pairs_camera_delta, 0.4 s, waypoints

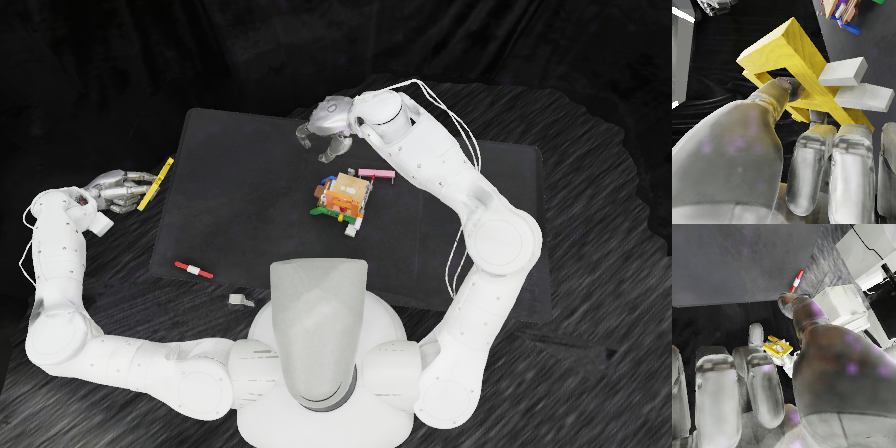R -47 -171 970, -26 38 89, 72 69 -8, 31, tips -46 -75 199, -44 -114 199, -24 -78 98, -3 -82 92, 18 -87 80. L -465 -98 1072, 96 4 27, -23 -41 89, 14, tips -41 82 193, -42 103 194, -25 75 101, -5 78 96, 15 80 86. Camera 1288, -1 -30 -96

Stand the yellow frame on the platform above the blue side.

R: position x=-3 y=+5 z=+12 rotation rx=+0.2 ry=+0.3 rz=-2.1 grip=+3 index index_x=+0 index_y=+0 index_z=+0 ring ring_x=+0 ring_y=+0 ring_z=+0 | L: position x=+156 y=-16 z=-31 rotation rx=-1.0 ry=+17.7 rz=+5.3 grip=-14 thumb thumb_x=+0 thumb_y=+0 thumb_z=+0 little little_x=+0 little_y=+0 little_z=+0
